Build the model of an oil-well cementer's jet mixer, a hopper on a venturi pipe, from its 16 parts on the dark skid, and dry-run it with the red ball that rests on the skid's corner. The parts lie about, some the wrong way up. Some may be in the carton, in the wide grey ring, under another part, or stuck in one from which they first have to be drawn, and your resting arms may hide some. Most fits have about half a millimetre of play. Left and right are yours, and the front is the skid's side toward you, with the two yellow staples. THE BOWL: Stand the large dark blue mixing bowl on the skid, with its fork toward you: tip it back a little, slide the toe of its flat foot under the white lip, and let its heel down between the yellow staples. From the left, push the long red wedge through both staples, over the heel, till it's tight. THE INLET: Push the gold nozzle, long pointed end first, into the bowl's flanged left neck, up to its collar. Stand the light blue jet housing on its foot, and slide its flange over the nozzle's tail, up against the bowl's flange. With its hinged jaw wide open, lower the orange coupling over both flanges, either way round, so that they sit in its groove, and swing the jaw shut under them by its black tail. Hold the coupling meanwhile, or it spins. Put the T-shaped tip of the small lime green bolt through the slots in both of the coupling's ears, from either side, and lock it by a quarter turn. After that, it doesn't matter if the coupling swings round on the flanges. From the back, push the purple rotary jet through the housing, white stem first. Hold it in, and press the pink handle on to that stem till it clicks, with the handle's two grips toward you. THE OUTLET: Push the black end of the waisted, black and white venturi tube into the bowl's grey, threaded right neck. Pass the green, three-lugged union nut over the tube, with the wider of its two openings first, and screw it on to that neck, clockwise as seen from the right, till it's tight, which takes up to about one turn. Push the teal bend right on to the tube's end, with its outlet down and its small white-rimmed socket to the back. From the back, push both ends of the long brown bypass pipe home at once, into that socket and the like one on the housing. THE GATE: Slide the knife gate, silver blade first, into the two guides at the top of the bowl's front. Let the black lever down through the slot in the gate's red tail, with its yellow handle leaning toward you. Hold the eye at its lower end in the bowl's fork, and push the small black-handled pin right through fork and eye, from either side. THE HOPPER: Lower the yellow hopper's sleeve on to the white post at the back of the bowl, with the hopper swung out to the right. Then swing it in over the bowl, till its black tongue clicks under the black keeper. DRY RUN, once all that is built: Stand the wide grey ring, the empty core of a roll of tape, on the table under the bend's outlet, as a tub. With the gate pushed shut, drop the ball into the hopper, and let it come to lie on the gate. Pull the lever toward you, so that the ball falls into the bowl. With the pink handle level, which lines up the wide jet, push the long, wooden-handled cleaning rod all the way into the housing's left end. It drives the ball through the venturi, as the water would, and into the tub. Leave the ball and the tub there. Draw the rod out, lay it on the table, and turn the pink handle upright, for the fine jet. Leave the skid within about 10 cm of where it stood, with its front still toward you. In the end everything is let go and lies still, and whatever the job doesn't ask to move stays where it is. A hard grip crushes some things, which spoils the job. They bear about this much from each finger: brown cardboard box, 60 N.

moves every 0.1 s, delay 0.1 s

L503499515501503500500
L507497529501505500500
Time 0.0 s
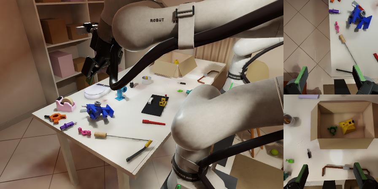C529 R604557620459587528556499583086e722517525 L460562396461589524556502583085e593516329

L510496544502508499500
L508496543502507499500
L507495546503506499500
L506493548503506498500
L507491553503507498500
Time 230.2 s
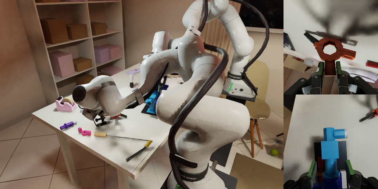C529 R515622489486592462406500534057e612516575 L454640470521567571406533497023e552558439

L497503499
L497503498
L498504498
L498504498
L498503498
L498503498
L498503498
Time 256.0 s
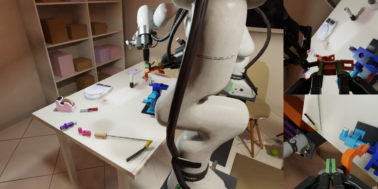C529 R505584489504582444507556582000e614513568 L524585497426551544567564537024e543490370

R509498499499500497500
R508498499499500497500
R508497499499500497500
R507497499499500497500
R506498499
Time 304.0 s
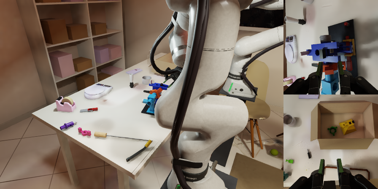C529 R604557621459587528556499583024e722517526 L537615501459576550572561467029e542493384

L518507539492508492500
L519507541492508491500
L522507543492509490500
L526505548491510489500
L519505540493508491500
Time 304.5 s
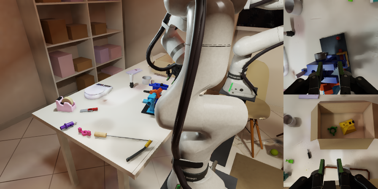C529 R604557621459587528556499583024e722517526 L543616514472585544575548455029e542496393

L520506542494508491500
L521508544493509490500
L524507548492510488500
L518507539493508491500
L517516538493508490500
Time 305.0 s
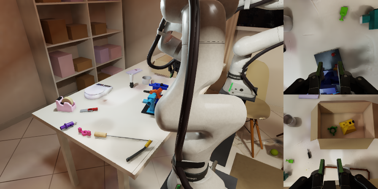C529 R604557620459587528556499583024e722517526 L551616527486591539576535445029e541502403

L518525536493509489500
L520532538492510487500
L518539537492511486500
L517543536492511486500
L516544534493510486500
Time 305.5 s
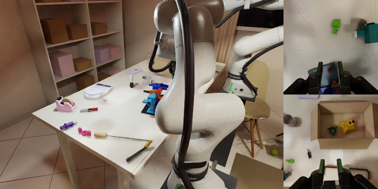C529 R604557620459587528556499583024e722517526 L556625537501595532574521436029e536511414

L513534528495508488500
L513529525495507489500
L512524522496507490500
L512520520496507491500
L511517518497506492500
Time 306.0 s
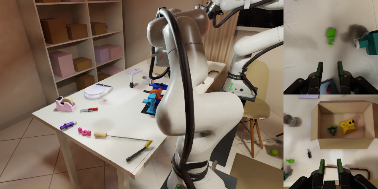C529 R604557620459587528556499583024e722517526 L559636543513596525571509430029e531522424

L510515515497505492500
L509513513498504493500
L508511512498504493500
L507510510498504494500
L507509510498504494500
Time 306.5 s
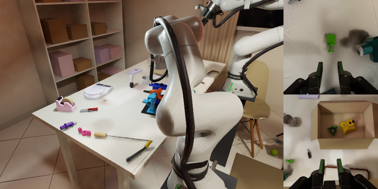C529 R604557620459587528556499583024e722517526 L561642547519596522568503427029e529530429

L507509509498504494500
L507507508499504495500
L506504507499503495500
L505502505499503496500
L505501504499503496500
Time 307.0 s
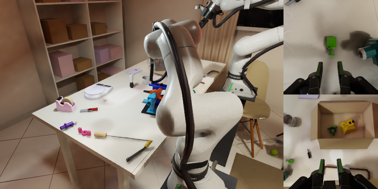C529 R604557620459587528556499583024e722517526 L562645549521596521567501426029e528533431

L504500503499503496500
L505500503499502496500
L503501503500502497500
L502501502
L502501501
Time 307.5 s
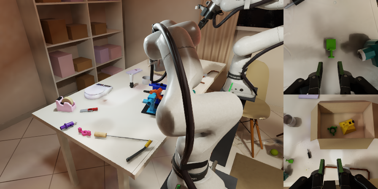C529 R604557621459587528556499583024e722517526 L563645550525595519566498425029e528535431

hold
hold
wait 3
L500501498493499495500
L500503498487499490500
L500504501483498485500
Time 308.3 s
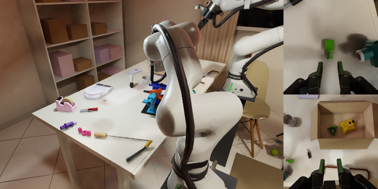C529 R604557621459587528556499583024e722517526 L563645549526595518565496424029e528536431

L500506505481498482500
L501509508481498481500
L502511510481497481500
L504511515485497484500
L503511513487497487500
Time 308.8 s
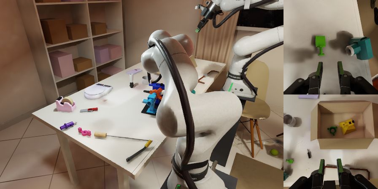C529 R604557621459587528556499583024e722517526 L564645545547588490561460432029e525552436

L501506518493492487500
L492490532501489492500
L479480536505489497500e517545501
L486487520502493500500e514530500
L497497510501497503500e514522500
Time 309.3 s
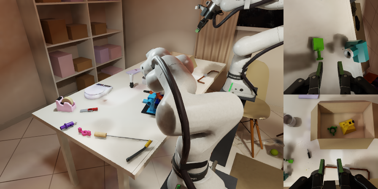C529 R604557621459587528556499583024e722517526 L564647546562577484555443439029e530573440

L506504506501499505500
L507506504501500505500
L502506503500499504500
L496503502499498502500
L493500501499497501500
